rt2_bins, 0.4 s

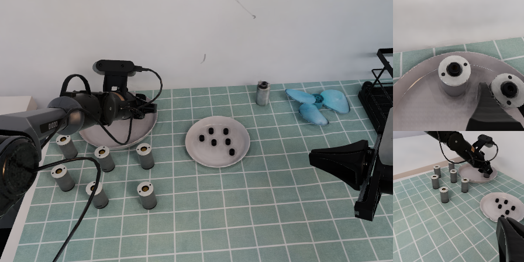R 297 -122 193, 50 81 -32, 85 -52 0, 0. L 593 201 39, 74 -12 -66, -17 -99 -1, 30. Camera 18 36 566, 67 3 -74, -1 -100 -5

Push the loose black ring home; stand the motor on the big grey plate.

0 128 128 128 128 128 128 255 128 127 123 128 128 128 218
